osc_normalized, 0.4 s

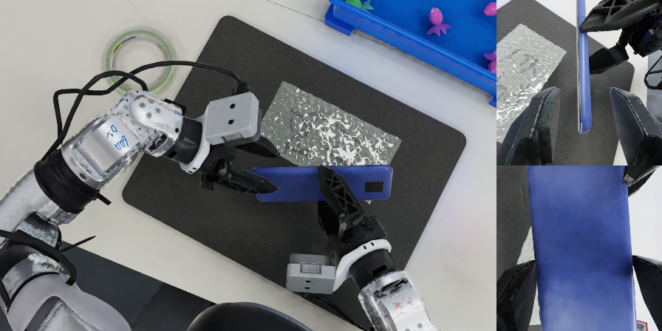R 260 9 95, 55 77 -33, 28 21 94, 75. L 247 74 119, 19 -85 -49, -86 -39 33, 37. Camera 98 25 990, 16 8 -98, 46 -89 0

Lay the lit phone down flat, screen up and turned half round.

[-0.003, 0.002, 0.001, 0.000, 0.000, 0.000, 0.20, 0.016, -0.092, -0.057, -0.001, 0.003, -0.011, 1.00]
